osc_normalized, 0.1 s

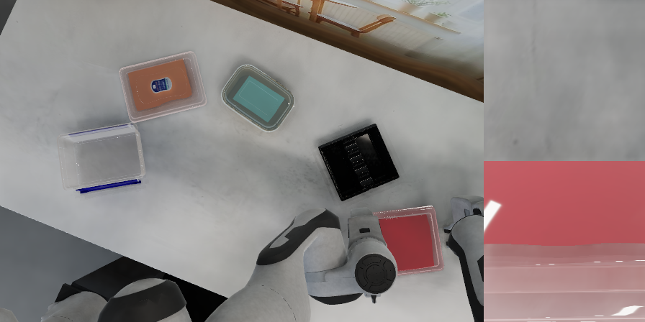R 547 -522 17, -12 20 -97, 87 50 -1, 22. L 439 -338 14, 13 -21 -97, 86 50 0, 24. Camera 438 -14 973, 8 4 -100, 40 -92 0

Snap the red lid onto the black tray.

[-0.007, 0.008, 0.001, 0.000, 0.000, 0.000, 0.41, 0.004, -0.009, -0.003, 0.000, 0.000, 0.000, 0.38]
